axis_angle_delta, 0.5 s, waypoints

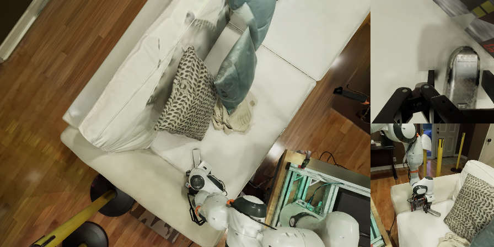R 475 -39 155, -6 -5 -100, 91 41 -7, 62. Camera 612 -204 1658, 2 -5 -100, -95 -32 0

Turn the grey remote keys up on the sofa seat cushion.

position: 0.1 0.3 -0.1; rotation: 0.39 -0.52 0.76 1.0; gripper: 2.3
